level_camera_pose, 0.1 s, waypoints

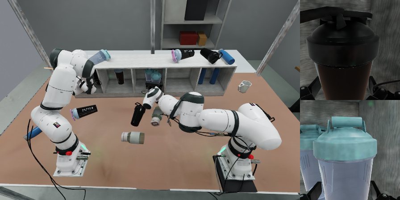R 47 838 1090, 24 8 97, 97 -2 -24, 89. L -521 832 1179, 31 23 92, 95 -1 -32, 87. Camera 967, -1 70 71, 100 1 0
R512709522524508597597498476089 L370708545531523592595499468087

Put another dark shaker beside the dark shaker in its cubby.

R510709515525508597597498475089 L367708536531524592595500468089
